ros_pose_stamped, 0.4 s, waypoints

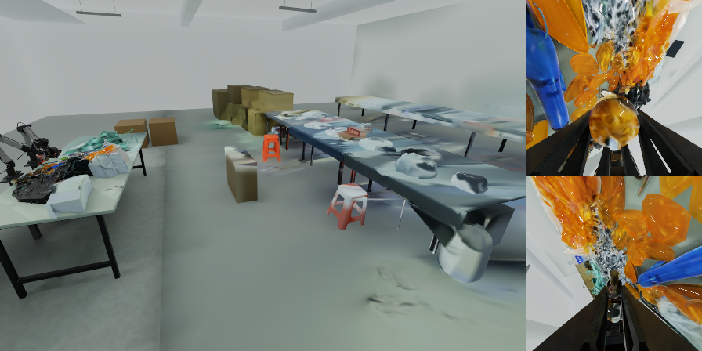R 337 -71 138, 78 31 -54, -58 4 -82, 16. L 346 -22 136, 74 -47 -49, 53 -6 85, 54. Camera 1726 -3287 1052, 27 88 -39, 95 -30 0
right_pose: {position: {x: 0.3373, y: -0.0715, z: 0.1385}, orientation: {x: -0.659, y: 0.578, z: -0.217, w: 0.429}}
right_gripper: {position: 0.0159}
left_pose: {position: {x: 0.3461, y: -0.0218, z: 0.1357}, orientation: {x: 0.702, y: 0.502, z: 0.189, w: 0.469}}
left_gripper: {position: 0.0536}

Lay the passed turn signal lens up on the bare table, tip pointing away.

right_pose: {position: {x: 0.3385, y: -0.0722, z: 0.1405}, orientation: {x: -0.659, y: 0.576, z: -0.216, w: 0.432}}
right_gripper: {position: 0.0000}
left_pose: {position: {x: 0.3470, y: -0.0245, z: 0.1378}, orientation: {x: 0.699, y: 0.503, z: 0.187, w: 0.472}}
left_gripper: {position: 0.0129}
